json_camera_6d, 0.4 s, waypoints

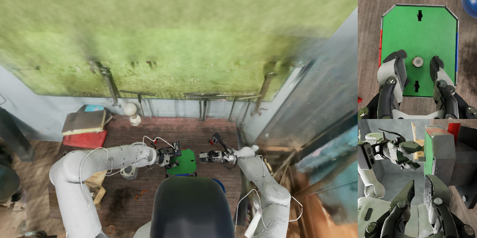R 116 204 1138, -100 -1 2, 1 48 87, 14. L -14 223 1116, 69 25 68, 16 86 -48, 33. Camera 1211, 2 -49 -87
{"right": {"position": [0.116, 0.204, 1.138], "rotation": [0.019, -0.875, 0.484, 0.009, 0.485, 0.875], "gripper": 0.014}, "left": {"position": [-0.014, 0.223, 1.116], "rotation": [0.709, -0.436, -0.555, 0.159, 0.865, -0.477], "gripper": 0.033}}

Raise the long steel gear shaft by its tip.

{"right": {"position": [0.116, 0.204, 1.138], "rotation": [0.018, -0.875, 0.485, 0.010, 0.485, 0.875], "gripper": 0.014}, "left": {"position": [-0.015, 0.226, 1.121], "rotation": [0.709, -0.436, -0.554, 0.160, 0.865, -0.476], "gripper": 0.000}}
